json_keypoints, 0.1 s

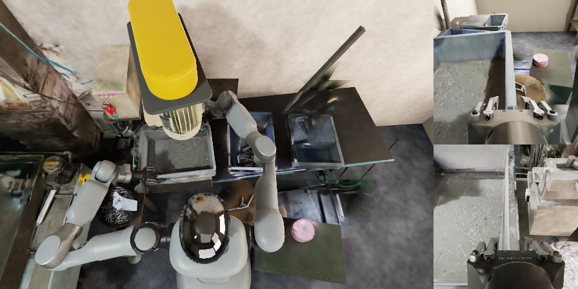R 637 107 74, -10 65 -76, 99 13 -2, 43. L 322 253 89, 15 -79 -60, -99 -14 -7, 42. Camera -91 -33 1233, 47 1 -88, 0 -100 0
{"right": {"points": [648.3, 29.5, 164.5, 605.7, 103.0, 74.1, 668.0, 110.9, 73.0]}, "left": {"points": [303.8, 347.2, 160.7, 291.3, 248.7, 86.5, 353.0, 257.3, 90.9]}}

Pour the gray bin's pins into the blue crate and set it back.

{"right": {"points": [649.3, 19.2, 184.1, 607.4, 93.3, 93.7, 671.3, 101.6, 93.8]}, "left": {"points": [300.8, 357.2, 180.5, 287.4, 259.2, 105.5, 350.4, 267.5, 110.4]}}
